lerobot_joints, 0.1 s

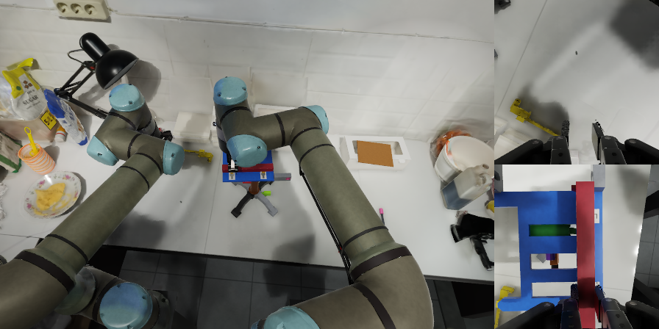R joints 110 -94 98 -96 -91 -75, 395 20 307, 2 0 -100, -99 -10 -2, 19. L joints 74 -100 115 -116 -85 -42, 476 288 248, 19 3 -98, -45 89 -6, 27. Camera -96 -38 1053, 56 2 -83, 6 -100 2
{"right_j1.pos": 110.4, "right_j2.pos": -94.0, "right_j3.pos": 97.8, "right_j4.pos": -95.9, "right_j5.pos": -90.5, "right_j6.pos": -75.0, "right_grip.pos": 22, "left_j1.pos": 73.6, "left_j2.pos": -100.2, "left_j3.pos": 114.9, "left_j4.pos": -115.6, "left_j5.pos": -85.5, "left_j6.pos": -42.4, "left_grip.pos": 31}

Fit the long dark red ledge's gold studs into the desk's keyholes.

{"right_j1.pos": 110.4, "right_j2.pos": -94.0, "right_j3.pos": 98.2, "right_j4.pos": -96.3, "right_j5.pos": -90.5, "right_j6.pos": -74.9, "right_grip.pos": 0, "left_j1.pos": 73.6, "left_j2.pos": -100.2, "left_j3.pos": 114.9, "left_j4.pos": -115.6, "left_j5.pos": -85.5, "left_j6.pos": -42.4, "left_grip.pos": 31}
